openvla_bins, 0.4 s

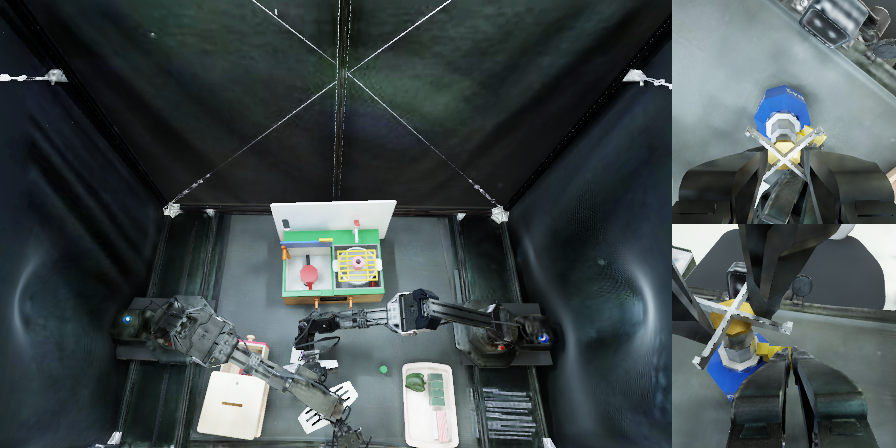R -64 497 1066, 7 100 -2, -99 6 -14, 0. L -26 484 1029, -2 44 90, -83 49 -26, 24. Camera 1239, 2 -44 -90

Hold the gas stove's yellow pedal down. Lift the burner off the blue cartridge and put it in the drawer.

126 131 139 128 128 128 0 128 129 128 128 128 128 0
